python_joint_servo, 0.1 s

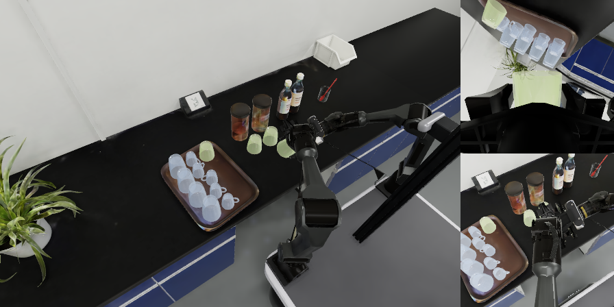R joints 30 104 -64 -82 -46 32, 321 69 203, 20 93 -32, -89 3 -45, 69. L joints -33 84 -74 -9 51 68, 305 67 248, 41 -40 -82, 89 -3 46, 82. Camera -121 618 1002, 53 -33 -78, -53 -85 0
right.servo_j([0.532, 1.809, -1.120, -1.436, -0.799, 0.567])
right.gripper.move(0.069)
left.servo_j([-0.570, 1.472, -1.293, -0.151, 0.895, 1.180])
left.gripper.move(0.082)

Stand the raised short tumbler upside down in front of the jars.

right.servo_j([0.533, 1.832, -1.104, -1.311, -0.783, 0.524])
right.gripper.move(0.029)
left.servo_j([-0.555, 1.443, -1.286, -0.148, 0.906, 1.159])
left.gripper.move(0.083)
